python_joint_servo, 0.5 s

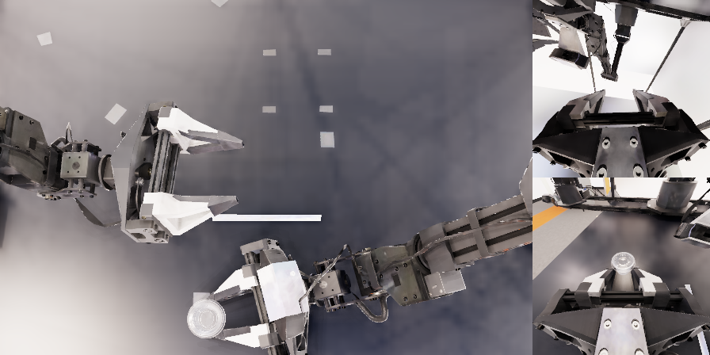R joints 13 33 30 -1 -42 0, -127 66 16, -23 90 -37, 97 25 -1, 31. L joints 6 14 59 9 -86 168, 16 38 185, -4 -97 23, 99 -8 -15, 60. Camera -161 -4 798, 27 1 -96, 0 -100 -1
right.servo_j([0.227, 0.582, 0.531, -0.009, -0.731, -0.001])
right.gripper.move(0.031)
left.servo_j([0.112, 0.238, 1.022, 0.158, -1.502, 2.940])
left.gripper.move(0.060)

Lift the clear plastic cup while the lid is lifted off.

right.servo_j([0.211, 0.400, 0.707, -0.011, -0.739, 0.009])
right.gripper.move(0.000)
left.servo_j([0.114, 0.226, 1.022, 0.154, -1.505, 2.943])
